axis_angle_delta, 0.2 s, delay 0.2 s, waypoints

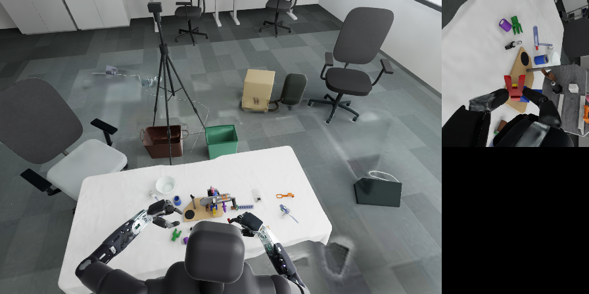R 293 -100 150, 31 76 -57, 53 37 77, 19, tips 17 19 127, 21 70 146, 6 38 86, -11 34 83, -29 33 81. L 304 136 247, -20 -95 -26, 67 -32 66, 31, tips -34 8 128, -34 71 145, -11 34 84, 6 36 82, 22 39 80. Camera -67 -34 1186, 63 -3 -78, -5 -100 0

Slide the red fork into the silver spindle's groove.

right position: -3.7 7.2 5.0; rotation: 0.95 0.19 0.25 34.3; gripper: 0.0; thumb: 0.0 0.0 0.0
left rotation: -0.72 0.64 -0.28 0.6; gripper: 3.9; thumb: 0.0 0.1 0.0; index: 0.0 0.0 0.0
